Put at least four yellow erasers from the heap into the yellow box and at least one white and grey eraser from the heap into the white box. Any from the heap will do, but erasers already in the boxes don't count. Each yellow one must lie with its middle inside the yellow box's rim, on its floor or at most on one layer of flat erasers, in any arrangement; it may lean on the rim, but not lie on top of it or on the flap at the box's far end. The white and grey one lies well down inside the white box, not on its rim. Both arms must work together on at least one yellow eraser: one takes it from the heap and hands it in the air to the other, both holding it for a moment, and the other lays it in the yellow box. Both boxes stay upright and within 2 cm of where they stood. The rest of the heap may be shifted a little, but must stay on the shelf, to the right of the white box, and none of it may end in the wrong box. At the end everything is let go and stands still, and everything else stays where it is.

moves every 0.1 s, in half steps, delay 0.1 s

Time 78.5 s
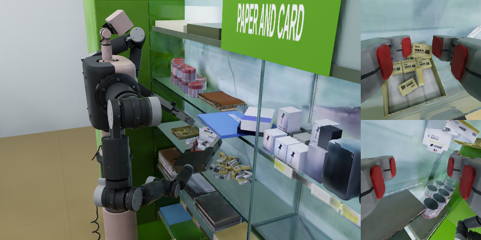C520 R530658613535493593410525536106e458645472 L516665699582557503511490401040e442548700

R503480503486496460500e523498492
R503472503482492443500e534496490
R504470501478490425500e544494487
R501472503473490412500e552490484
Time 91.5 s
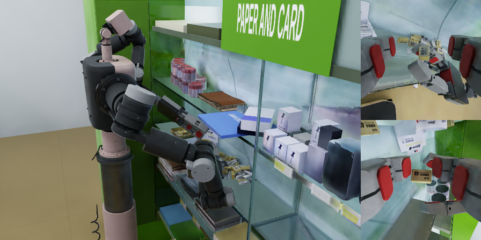C520 R528664618507486599402481504040e516620502 L526652622581552473510442419106e444546681

L508504497499500502460
L514506493500502504460
L514504493500502504480
L511504494499502502484
L510506496499502502509
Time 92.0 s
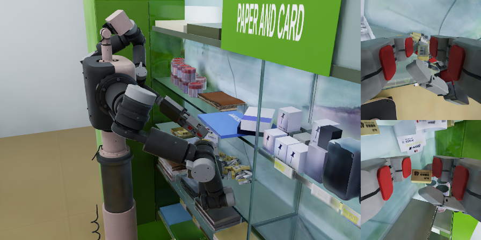C520 R528664618507486599402481504040e516620502 L528653621579554472511442419043e444546681

L509506495
L508506497
L506506496502502501500
L504506495e500498489
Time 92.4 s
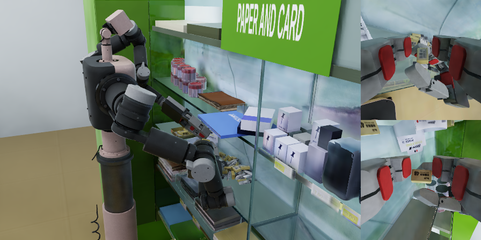C520 R528664618507486599402481504040e516620502 L531654620579555472511442419046e445546681

L505506498
L503506497
L503506497
L503504497
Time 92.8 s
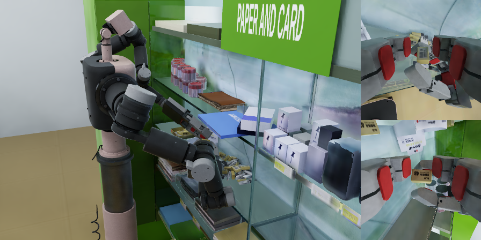C520 R528664618507486599402481504040e516620502 L531656619578555472511443419048e445547679

L503502499
L501504498
L501504496
L503504497
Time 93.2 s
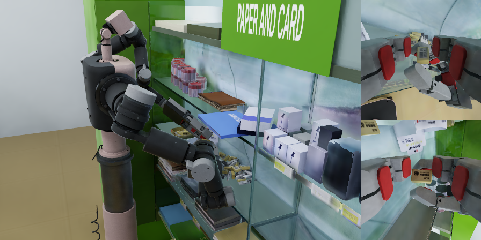C520 R528664618507486599402481504040e516620502 L532656619578555471511443419047e445548679

L503504499
L501504498
L501502496
L503504499
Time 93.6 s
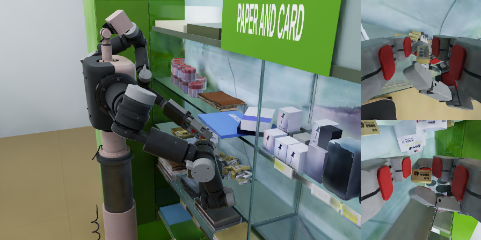C520 R528664618507486599402481504040e516620502 L532657618578555471511443419046e446548679

L503504499
L501504498
L501504496
hold
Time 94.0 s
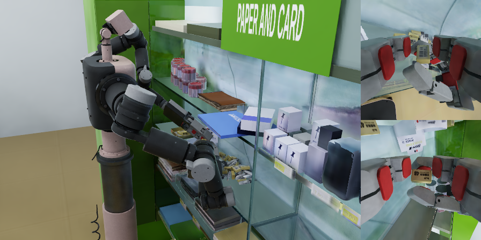C520 R528664618507486599402481504040e516620502 L533658618578555471511443419048e446549678

L502500501500500500479
L502500501500500500479
hold
hold
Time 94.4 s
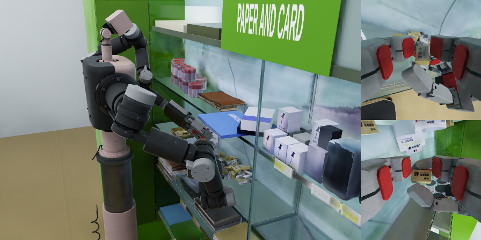C520 R527664618507486599402482504040e516620502 L533658617578555471511443419024e447549678

hold
hold
hold
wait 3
R500502500500500500537
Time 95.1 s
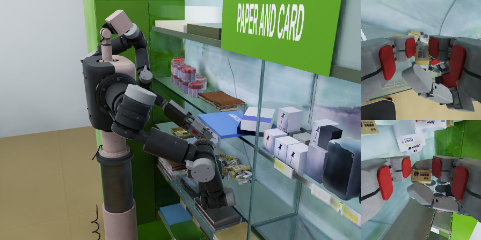C520 R527664618507486599402482504040e516620502 L533658617578555471511443419025e447549678

R500502500500500500537
R500500500500500500510 L499498502
hold
R498494488 L496492509
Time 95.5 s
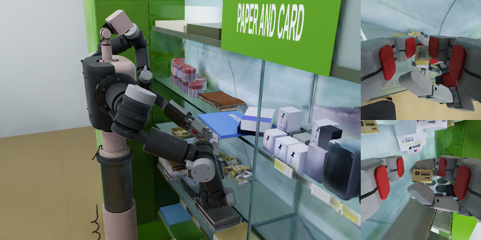C520 R528664618507486599402482504074e517620502 L533658617578555471511443419025e446549678

R497488480e511488468 L493488519
R501490487e506494470 L497490514
R501490486500500500534 L495490513
R497486480500500500534 L492486520
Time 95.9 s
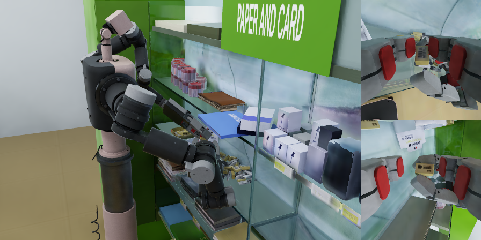C520 R527662615507486599402482504074e518619498 L532657620578555471511443419025e446548680

R499492487500500500510 L495490513
R501490487 L495488513
R499486480e503492460 L493486519
R499492487e499498461 L497490514
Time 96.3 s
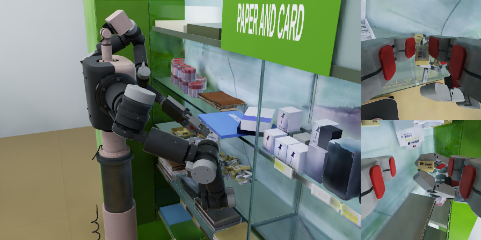C520 R526660612506486599402482504106e519617494 L530654623578555471511443419025e444545683

R503496493 L499496504
hold
hold
hold
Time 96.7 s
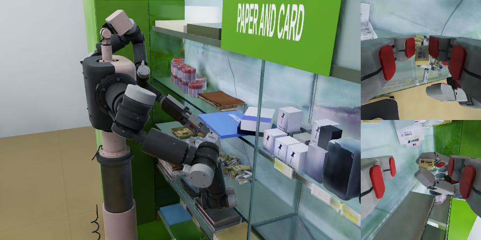C520 R527659610506486599402482504106e519617490 L530654624578555471511443419025e442543683

hold
L484526561519498501500e495490491
L455564704564496502500e486474471
L437550815595494499500e479464455
L447506767578494499500e481472460
L477492611532498500500e491488484
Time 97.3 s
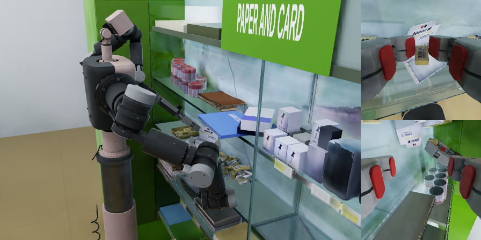C520 R527659610506486599402482504106e519617490 L520662670578562503514487402025e440539678

L497498518
hold
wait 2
L500506543504494501500e506506513
L492522639516482504500e515520543
